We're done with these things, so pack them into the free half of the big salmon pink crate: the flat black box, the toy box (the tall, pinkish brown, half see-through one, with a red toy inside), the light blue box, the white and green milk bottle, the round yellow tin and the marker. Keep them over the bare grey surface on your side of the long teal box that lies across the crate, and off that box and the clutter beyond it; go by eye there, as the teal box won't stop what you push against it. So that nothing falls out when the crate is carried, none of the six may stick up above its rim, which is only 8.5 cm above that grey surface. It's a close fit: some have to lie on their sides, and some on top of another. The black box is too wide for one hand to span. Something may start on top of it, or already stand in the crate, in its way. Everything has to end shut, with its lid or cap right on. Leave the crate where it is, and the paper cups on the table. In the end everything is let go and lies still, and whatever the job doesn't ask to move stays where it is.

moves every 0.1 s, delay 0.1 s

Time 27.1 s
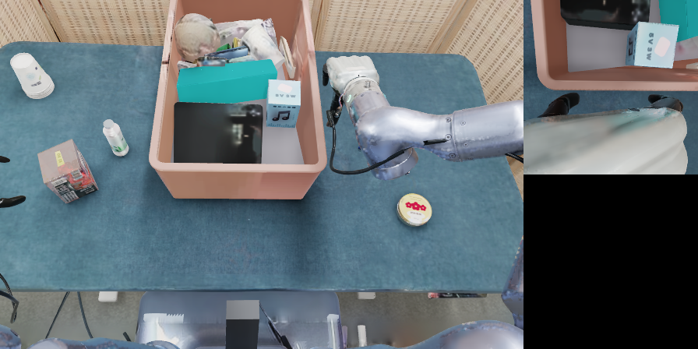C561 R542647373481598505497494600089e584563305 L383680344574546549446497584090e384600265

R526497476501498505500 L511515509500498496500
R526498476501498505500 L504505504
R526498476501498505500 L499499502
R527498476501498505500 L499499501
R527498475501498505500
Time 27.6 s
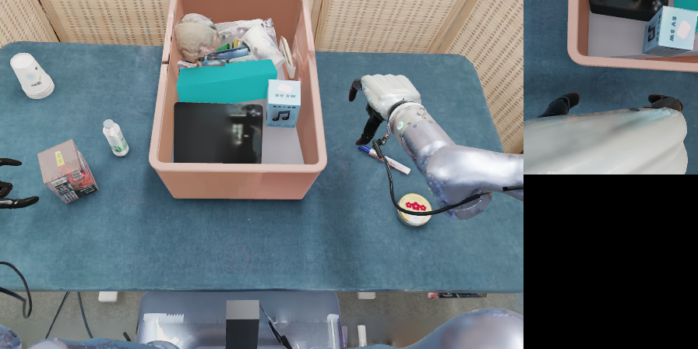C561 R554645362471595507493490599089e600560291 L385686346574543551443500582090e386606266

R527498475501498505500
R527498475501498505500
R528499476501499504500
R526499477501499503500
R521499481501499503500
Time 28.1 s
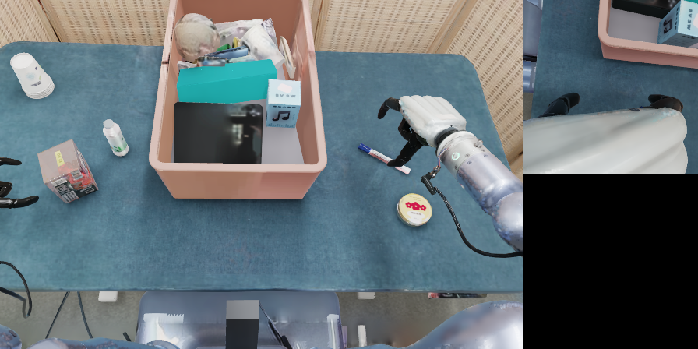C561 R567644350462592509491487599089e611558273 L385685346574543551443500582090e386606266

R518499485501499502500
R512500492
R510500493500499501500
R507498493
R510500493501500500500
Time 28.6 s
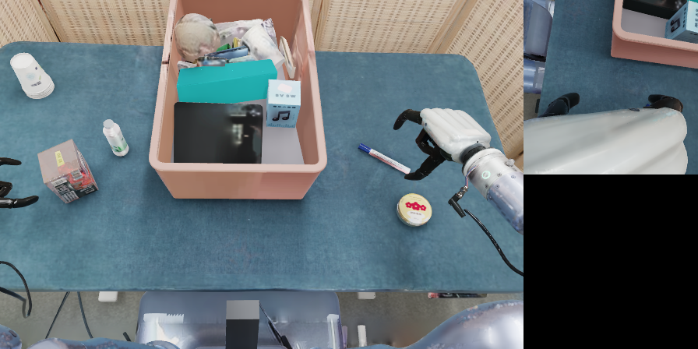C561 R573643344457590509489486598089e614557262 L385685346574543551443500582090e386606266

R507499494
R507499495501500501500
R507498496
R507499495500499501500
R506499496
